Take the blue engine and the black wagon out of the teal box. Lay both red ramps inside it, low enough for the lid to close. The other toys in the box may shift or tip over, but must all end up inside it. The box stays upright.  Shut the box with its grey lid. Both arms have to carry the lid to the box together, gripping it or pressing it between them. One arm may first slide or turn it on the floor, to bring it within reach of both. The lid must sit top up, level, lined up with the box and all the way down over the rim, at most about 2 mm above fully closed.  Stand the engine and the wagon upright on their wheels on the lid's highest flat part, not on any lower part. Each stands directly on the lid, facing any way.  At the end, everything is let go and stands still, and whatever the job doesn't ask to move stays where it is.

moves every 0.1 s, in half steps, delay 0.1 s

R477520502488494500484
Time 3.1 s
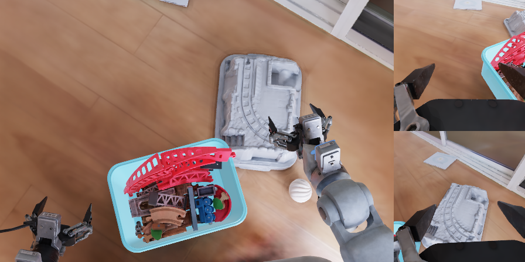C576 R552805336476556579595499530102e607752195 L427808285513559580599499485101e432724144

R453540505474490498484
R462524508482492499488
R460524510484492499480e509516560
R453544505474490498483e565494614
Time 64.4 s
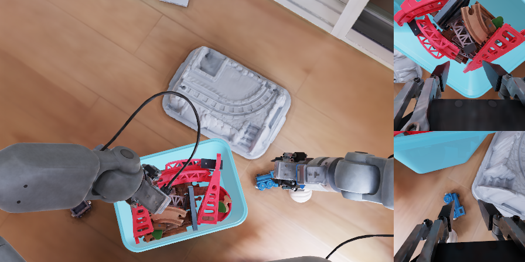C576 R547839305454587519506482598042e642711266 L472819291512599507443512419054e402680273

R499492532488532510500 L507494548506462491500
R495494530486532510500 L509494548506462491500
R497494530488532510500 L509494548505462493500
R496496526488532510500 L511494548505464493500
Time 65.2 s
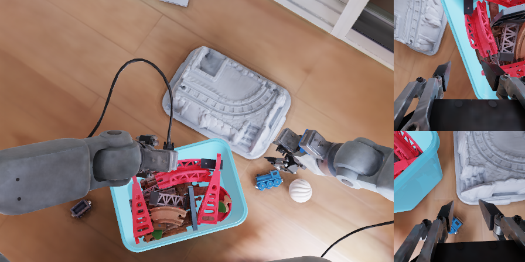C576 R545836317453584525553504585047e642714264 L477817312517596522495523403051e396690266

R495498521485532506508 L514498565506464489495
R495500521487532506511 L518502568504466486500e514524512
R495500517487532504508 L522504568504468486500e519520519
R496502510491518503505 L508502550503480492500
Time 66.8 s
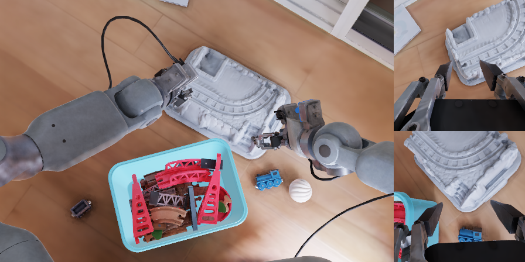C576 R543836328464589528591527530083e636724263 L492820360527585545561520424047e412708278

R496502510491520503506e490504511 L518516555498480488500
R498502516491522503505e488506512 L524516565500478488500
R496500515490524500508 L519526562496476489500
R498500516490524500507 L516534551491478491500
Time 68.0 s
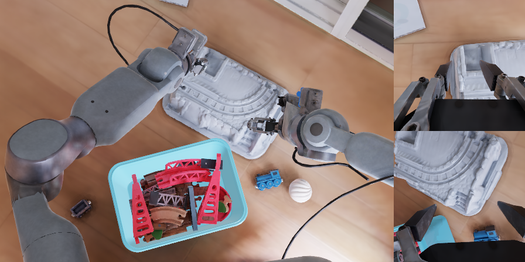C576 R542836332471592525595531494101e632728266 L500831381525585545584504446047e434720285

R499500504498506500500 L505512507494494497500
R497500504496506501500 L502512511496494499500
R497500504498506502500 L505512509496494499500
R501500504 L504506503
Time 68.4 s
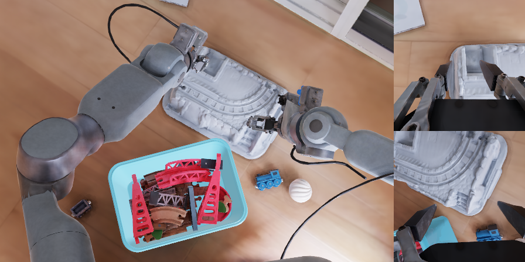C576 R542836333471593524594532489101e631729266 L501834383525586544586502449047e438721286

hold
R496502499
hold
hold
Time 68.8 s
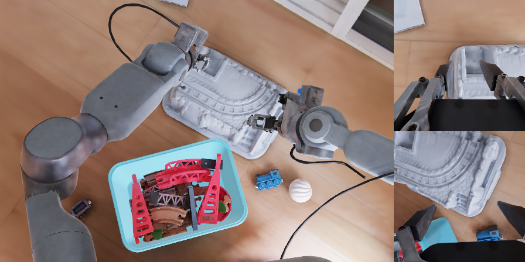C576 R542836333472593525594532488101e631729266 L501834384524587544586501450047e439722286

hold
hold
R495522503 L495520507504500503500
R491542507 L492540515507498507500
R489548506 L493550509505498507500
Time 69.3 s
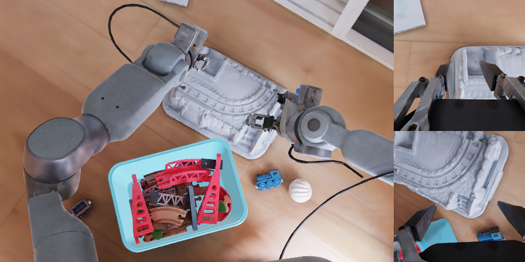C576 R541839334471592525594532488101e630730266 L501836385523586545587503450047e440723286

R491540507 L493542505
R495522505 L491524505
R493512507 L493520505
R489510508 L501520504
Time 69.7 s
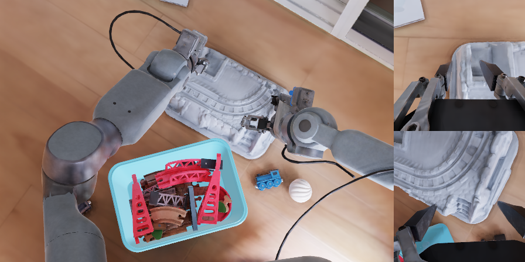C576 R539845335471593525594532488101e626734268 L500843386521586547587505451047e446727286

R486506510 L500524500
R495504507 L496514501
R495502507 L497510504
R491500507 L501512504
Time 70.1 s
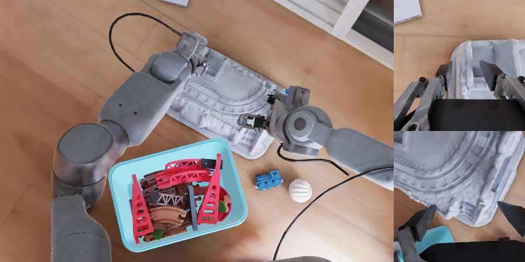C576 R537847336471593525594532488101e623736269 L500847386521586547587505451047e450729285

R489500508 L502516500
R491500509 L498516500
R493500507 L498514502
R495500505 L500508502
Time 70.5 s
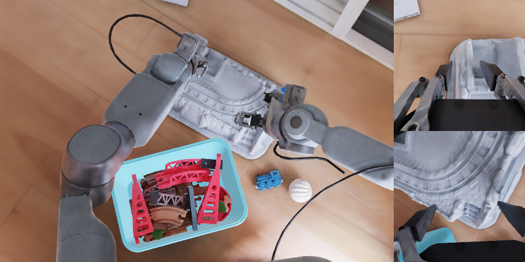C576 R535847337471593525594532488101e622736270 L500849386521586547587505451047e453730285

hold
L500500502500500502461
L502500502500500500461
L502498502502500500471
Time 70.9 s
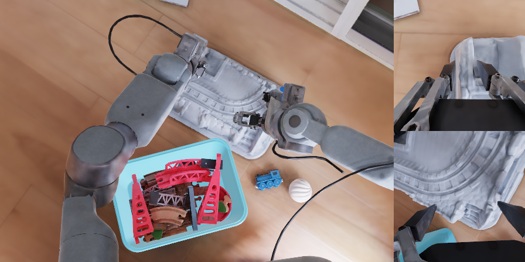C576 R534847338471593525594532488101e621737270 L500850386521586546587505451029e455731285

L500500500502500500487
L500500500500500500487
L500500500500500500487
hold
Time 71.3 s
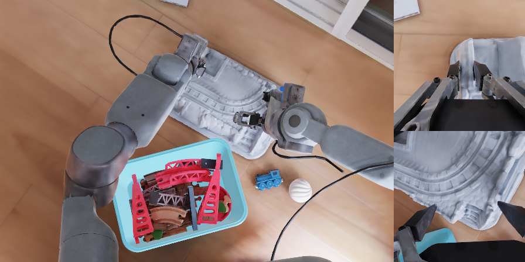C576 R534847338472593525594532488101e621737270 L500850387521586547587506451022e454731285

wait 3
R493498507 L507500493
R486494514 L512500486
R481492519 L519500483
R478490523 L528502478
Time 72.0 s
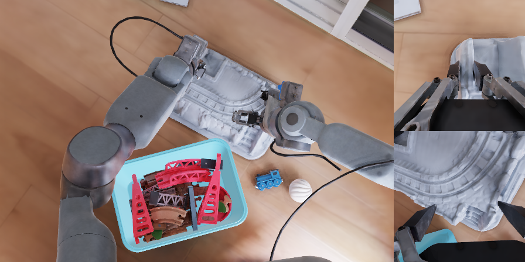C576 R533847339472593524594531488102e620737271 L499850386519586548588507452022e453730284

R481476519 L533488481
R483462516 L539474482497504495490
R483440518 L543454486497506493490
R483426520503498505500 L542444488497506493490
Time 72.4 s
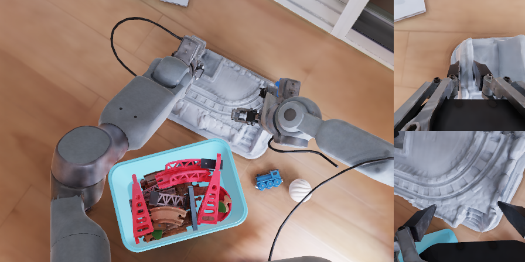C576 R533844339474594523595529487102e620736272 L498847385517586548588509453022e448729285

R483412520503498505500 L542430490497504493490
R484402522505500505500 L542420492499504494490e457474501
R482398522505500507500e519482497 L542414492499506494490e459472502
R481400519505498507500e516484499 L542416492497506493490
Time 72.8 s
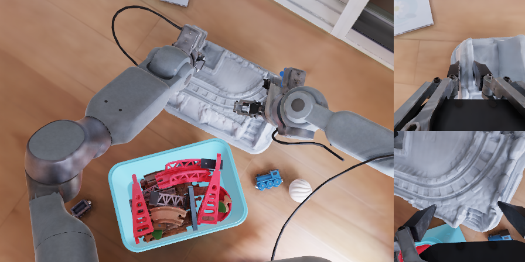C576 R534831340474594522595529488102e624732273 L498833386517586548588509454022e439723286

R483400520505500505500 L542416490497506493490
R483400518505500505500 L544416491499506494490
R482404513505498505500 L539418486499504494490
R480408509505494505500 L534424477499502494490
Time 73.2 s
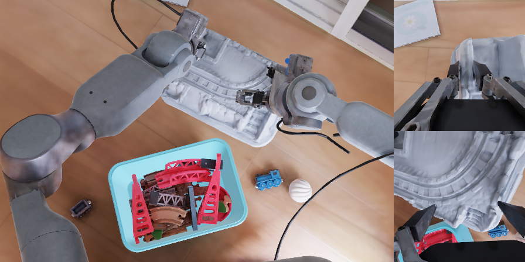C576 R534814342474594523595529487102e627728273 L498817387517586548588509454022e432716286

R475424494503490507500 L523440459497498493490e462458498
R473436481503488507500 L515452444497494493490e455458493
R468458469503484505500 L507472428499494496490
R467472462503482505500 L505488420499492494490
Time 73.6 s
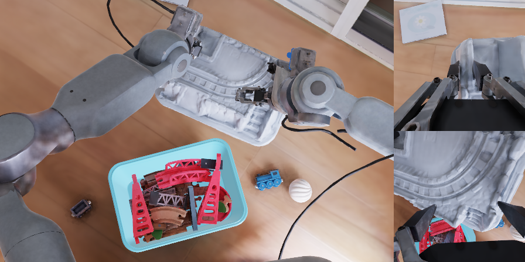C576 R532803338472594521595530494102e630724273 L494806381514586550591509460022e423709284

R469480463503484505500 L507498420497492493490
R469486463503484505500 L507502418495492493490e465488480
R468488460501484504500 L505500416495492493490e465484480
R464488456501484506500 L503500415497494495490
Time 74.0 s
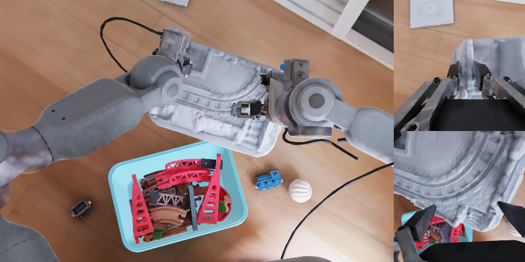C576 R529802330470594519595529505102e631723272 L487805369508585551595508471022e414709278

R474488474501488506500e505486505 L518500438497498493490
R474490470501488504500e505484509 L518504434497496493490
R470486469503486505500 L510500427497492493490
R464488458501482506500 L503502415495492493490
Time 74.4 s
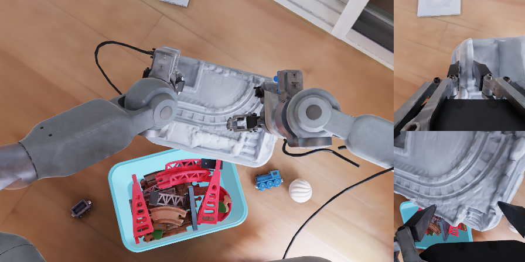C576 R527802323469594516595529513102e632721273 L481805359504585552597509479022e407708273

R470486473501488506500 L516502440497496493490
R472488471501488504500 L518502438497496493490
R467488464501486504500e498488514 L510500427497492493490
R463488454499482506500e498486516 L504502413497490493490
